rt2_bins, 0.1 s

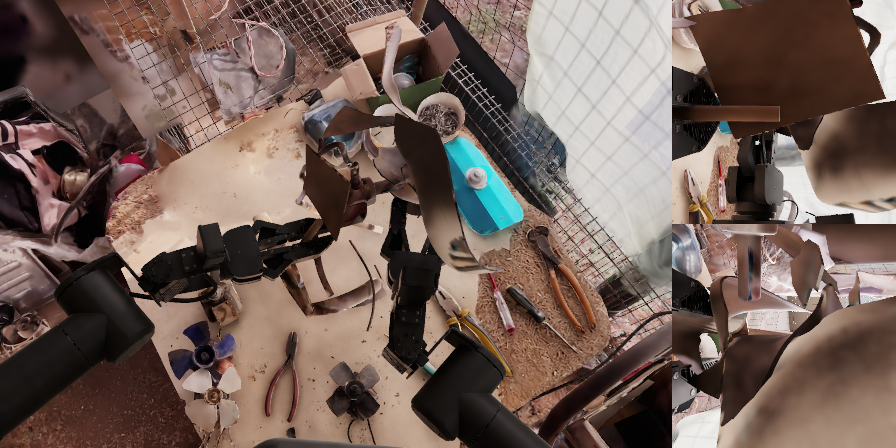R 514 -59 183, 100 2 -1, 2 -100 0, 38. L 422 83 185, 47 -87 -16, -88 -45 -12, 12. Camera 141 17 920, 38 7 -92, 16 -99 -1

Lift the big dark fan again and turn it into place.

0 134 130 128 128 128 141 166 128 125 128 129 128 142 255
